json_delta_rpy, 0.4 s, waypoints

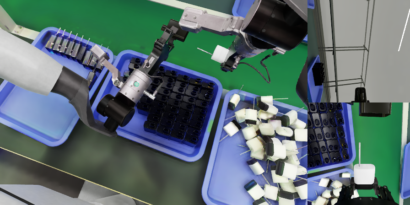R 523 -197 245, 35 7 -94, 93 -12 34, 37. L 536 -40 255, 94 -28 19, -18 8 98, 23. Camera 156 -113 763, 33 11 -94, 32 -95 0

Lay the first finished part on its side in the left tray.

{"right": {"position": {"x": 5.0, "y": 4.6, "z": 4.1}, "rotation": {"roll": 0.0, "pitch": -0.1, "yaw": -2.8}, "grip": 0.00}, "left": {"position": {"x": 4.6, "y": -5.6, "z": 1.4}, "rotation": {"roll": 3.9, "pitch": -5.4, "yaw": -1.0}, "grip": 0.00}}
